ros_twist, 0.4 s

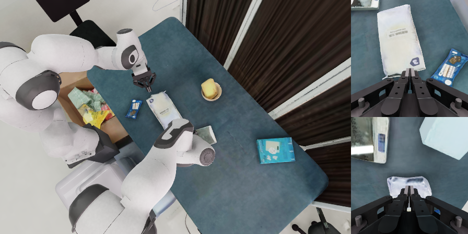R 454 -29 110, 1 50 -87, -100 2 0, 1. L 440 277 145, -4 -46 -89, -97 22 -7, 1. Camera 311 -193 1189, 15 24 -96, 84 -54 0

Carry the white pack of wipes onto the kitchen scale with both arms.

right_twist: {linear: {x: 0.002, y: 0.001, z: -0.003}, angular: {x: 0.00, y: 0.00, z: 0.00}}
right_gripper: {position: 0.000}
left_twist: {linear: {x: 0.016, y: 0.071, z: -0.018}, angular: {x: -0.05, y: 0.07, z: 0.18}}
left_gripper: {position: 0.000}
